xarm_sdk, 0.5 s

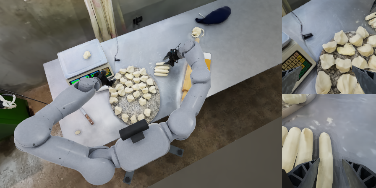R 478 -421 27, 29 57 -76, 89 -45 0, 35. L 474 22 158, 41 -53 -74, -80 -60 -1, 81. Camera 42 -20 1044, 25 -11 -96, -42 -91 -1
right.set_servo_cartesian([477.9, -421.0, 27.2, 179.9, -40.1, 63.1])
right.set_gripper_position(365)
left.set_servo_cartesian([474.0, 22.0, 157.6, -179.3, -42.1, -53.5])
left.set_gripper_position(837)

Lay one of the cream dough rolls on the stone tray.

right.set_servo_cartesian([472.6, -418.8, 27.2, 179.7, -40.0, 63.1])
left.set_servo_cartesian([333.4, -28.5, 141.2, -179.9, -42.0, -81.5])
left.set_gripper_position(847)
